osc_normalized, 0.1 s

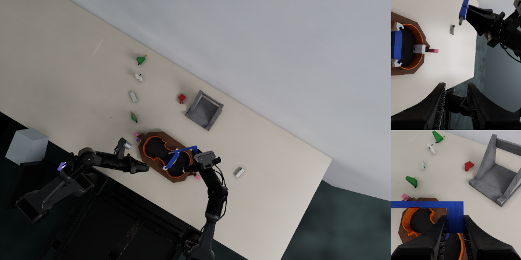R 389 -87 228, 37 65 -66, 66 -69 -29, 20. L 234 68 295, 25 -81 -53, 5 -54 84, 29. Camera 399 -84 1314, 7 5 -100, 50 -86 -1

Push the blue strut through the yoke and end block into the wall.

[-0.039, 0.028, 0.013, 0.013, -0.009, 0.026, 1.00, -0.013, 0.005, -0.006, 0.004, 0.002, 0.001, 0.44]
